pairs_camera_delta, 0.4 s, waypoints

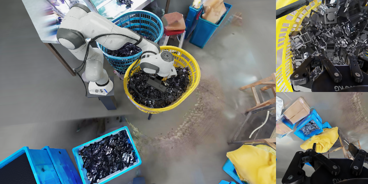R 407 597 518, 46 29 84, -10 -92 38, 88. L 148 -40 974, 0 40 91, -85 -48 21, 49. Camera 1688, 0 -40 -92

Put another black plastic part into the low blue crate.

L: position x=+1 y=+16 z=+37 rotation rx=+0.0 ry=-0.2 rz=-0.4
